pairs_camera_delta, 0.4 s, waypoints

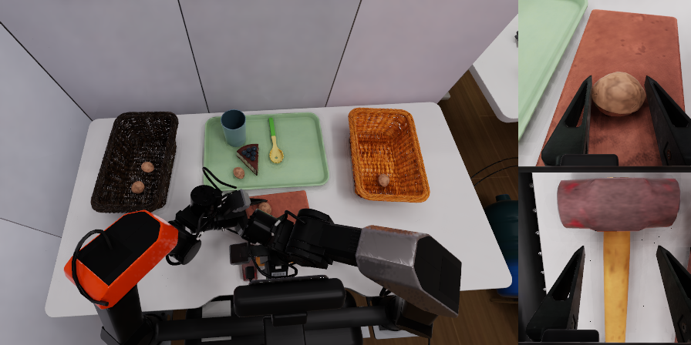R 15 216 688, -36 42 83, -10 -90 41, 53. L 14 100 732, 92 -13 38, 29 87 -40, 39. Camera 766, 0 -42 -91

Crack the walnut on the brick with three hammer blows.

R: position x=+1 y=+15 z=+30 rotation rx=-0.1 ry=+2.8 rz=-1.5 grip=-14 | L: position x=+0 y=+0 z=+0 rotation rx=-0.2 ry=-0.6 rz=+0.2 grip=-39
